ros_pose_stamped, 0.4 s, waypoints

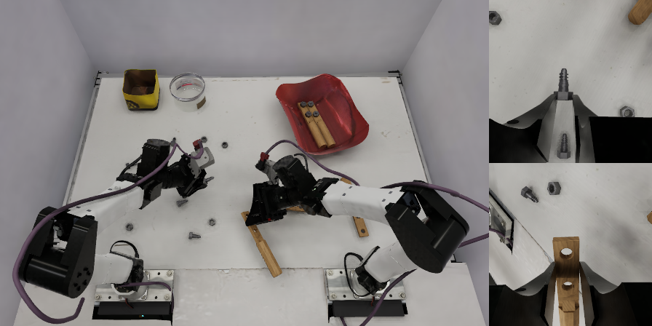R 156 -9 78, 6 73 -68, 36 -65 -67, 26. L 274 137 88, 39 -71 -59, -88 -47 -2, 20. Camera -164 18 978, 49 0 -87, -1 -100 0
right_pose: {position: {x: 0.1565, y: -0.0088, z: 0.0782}, orientation: {x: -0.902, y: -0.157, z: -0.100, w: 0.390}}
right_gripper: {position: 0.0263}
left_pose: {position: {x: 0.2740, y: 0.1367, z: 0.0876}, orientation: {x: 0.763, y: -0.463, z: 0.390, w: 0.225}}
left_gripper: {position: 0.0203}

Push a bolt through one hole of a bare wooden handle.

right_pose: {position: {x: 0.1686, y: 0.0131, z: 0.1240}, orientation: {x: -0.821, y: -0.031, z: -0.096, w: 0.562}}
right_gripper: {position: 0.0000}
left_pose: {position: {x: 0.2022, y: 0.1248, z: 0.1078}, orientation: {x: 0.678, y: -0.516, z: 0.407, w: 0.330}}
left_gripper: {position: 0.0000}
